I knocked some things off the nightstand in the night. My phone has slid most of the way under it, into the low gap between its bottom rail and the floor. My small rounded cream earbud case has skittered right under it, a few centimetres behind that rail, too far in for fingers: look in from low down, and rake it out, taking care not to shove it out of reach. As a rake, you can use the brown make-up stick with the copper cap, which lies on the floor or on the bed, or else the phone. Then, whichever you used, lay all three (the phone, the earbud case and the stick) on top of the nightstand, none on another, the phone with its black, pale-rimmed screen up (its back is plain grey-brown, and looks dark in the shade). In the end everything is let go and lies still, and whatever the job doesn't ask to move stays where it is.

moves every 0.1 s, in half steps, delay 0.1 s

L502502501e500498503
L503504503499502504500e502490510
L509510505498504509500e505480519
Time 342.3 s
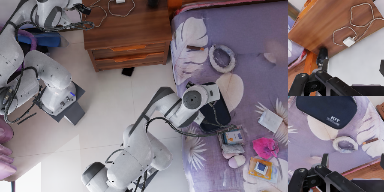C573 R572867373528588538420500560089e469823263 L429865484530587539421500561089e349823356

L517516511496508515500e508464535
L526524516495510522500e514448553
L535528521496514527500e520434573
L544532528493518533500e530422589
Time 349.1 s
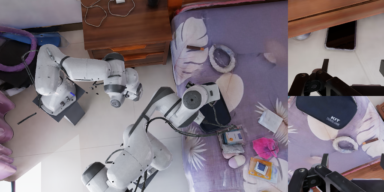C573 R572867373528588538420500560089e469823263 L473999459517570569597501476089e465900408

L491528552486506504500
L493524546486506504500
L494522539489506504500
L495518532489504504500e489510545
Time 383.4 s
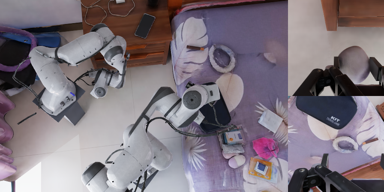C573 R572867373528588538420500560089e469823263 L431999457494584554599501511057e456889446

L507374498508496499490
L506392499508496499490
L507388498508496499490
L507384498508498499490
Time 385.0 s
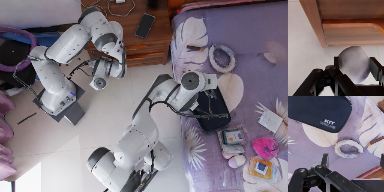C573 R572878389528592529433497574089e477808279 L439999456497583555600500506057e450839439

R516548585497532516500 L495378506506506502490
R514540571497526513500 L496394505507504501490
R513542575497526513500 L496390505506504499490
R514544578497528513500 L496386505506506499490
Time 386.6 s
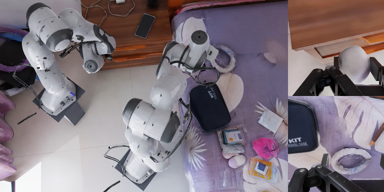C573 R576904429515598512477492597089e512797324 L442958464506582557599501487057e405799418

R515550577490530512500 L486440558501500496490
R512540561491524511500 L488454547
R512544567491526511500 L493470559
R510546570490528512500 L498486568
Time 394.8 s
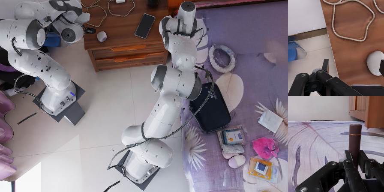C573 R555945479500600500486500599019e536831371 L415936493507583555599500487088e377796407

R427464505500466500490 L426458489
R417464507500462500490 L416456489
R433466502500468500490 L432466488e490506430
R431468506500468500490 L458478489e498504449
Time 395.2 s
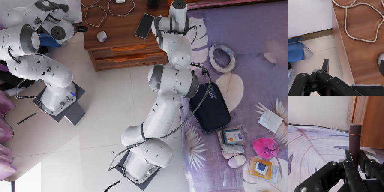C573 R543944482500600500472500596019e533831373 L404931493508583555599499487088e373797399

R427468507500464500490 L483490489
R417470510500460500490 L499498489
R408472515500458500490 L502502488
R404474517500458500490 L499502492
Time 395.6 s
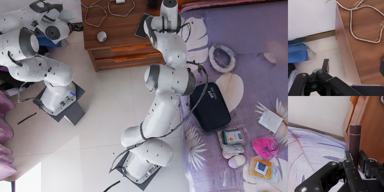C573 R534944484500600500460500591019e530831374 L402930493508582556599500486088e373797395

R405474521500458500490 L498500493
R409474523500458500490 L497498497
R410474527499458502490 L497496500
R411474530499458502490 L497496503e510498498
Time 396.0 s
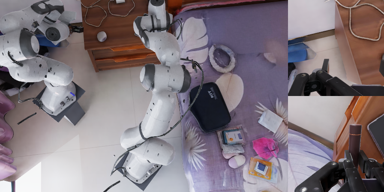C573 R519944486501600500443500582019e526832376 L402930491509582556599500485088e374797395

R411474533499458502490 L497498503e512498502
R411474533500458500490
R410474535502458501490
R408480533502458501490 L499502504
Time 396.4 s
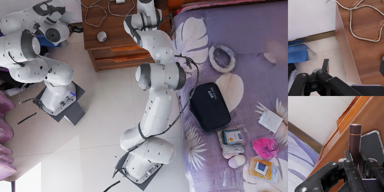C573 R504944490501600499429501570019e521835379 L402929491508581558599500486088e374797393

R410486535500460503490
R411490533499462502490
R435488529499470502490
R436496531500474503490
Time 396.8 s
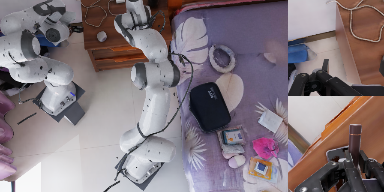C573 R490946493501600499418501557019e515840383 L402929491508581558599500486088e374797393

R435504532500476503490
R428512534502474501490
R439506530502478501490
R445512530502482501490
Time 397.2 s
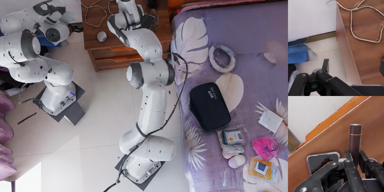C573 R480951496501600499412501548019e510846386 L402929492508581558599500486088e375797394

R456512529500484503490 Le512498507
R464510528502484501490 Le512498504
R473504527502486501490
R484500523502490501490
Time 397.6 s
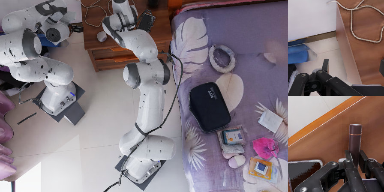C573 R473958497500600499410501543019e506854389 L402930492508581558599501486088e376797395

R492496519502492501490
R500494516500494500490 L497498497
R501490514500494500490
R501488514502494501490
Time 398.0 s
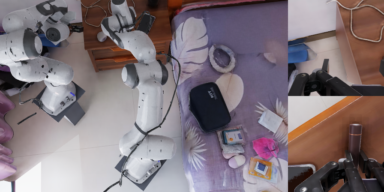C573 R471962498500600499409501541019e504858390 L402930492508582557599500486088e376796395

R500488513502494501490
R500494510502494501490
R500498510502494501490
R500498510502494501490
R500498510502494501490
R500498510502494501490
R500498510502494501490
R500498510502494501490
R500498510502494501490
R500498510502494501490
R500498510502494501490
R500498510502494501490
R500498510502494501490
R500498510502494501490
R500498510502494501490
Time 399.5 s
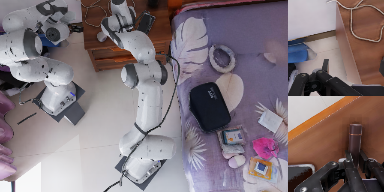C573 R471963499501600499409501541019e504859390 L402930492508582557599500486088e376796395

R500498510502494501490
R500498510502494501490
R500498510502494501490
R500498510502494501531
R500498510502494501531
R500498510502494501531
R497496510502494501521
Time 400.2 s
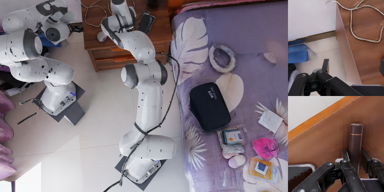C573 R471963499501600499409501541033e504860390 L402930492508582557599500486088e376796395

R496494507502494501512
R498492506
R497490503
R500490503
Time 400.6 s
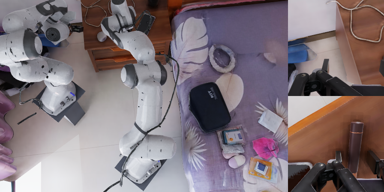C573 R471963500501600499408501539050e504861390 L402930492508582557599500486088e376796395

R500490503
R502490501
R500492500
R501492498
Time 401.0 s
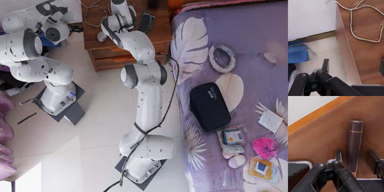C573 R471963500501600500408501538050e503861391 L402930492508582557599500486088e376796395

R500494497
R500468497
R500442497
R508410484
R515386469
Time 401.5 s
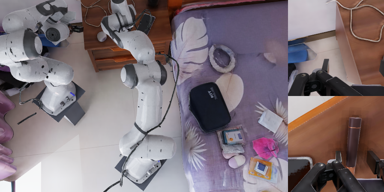C573 R471960502501600501408500538050e504859390 L402930492508582557599500486088e376796395

R532384441
R551392415493500502500
R565404395493500502500
R571412385493500502500
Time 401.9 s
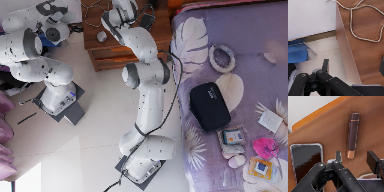C573 R475944500501600502408500539050e507848386 L402930492508582557599500486088e376796395

R548440403
R525466425
R505488447
R492502462
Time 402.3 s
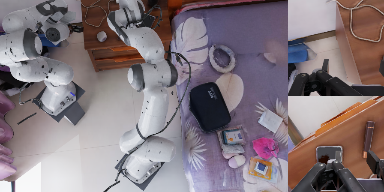C573 R484935491501600500408501539050e513834380 L402930492508582557599500486088e376796395

R492504472
R495502475
R499502479
R499504486
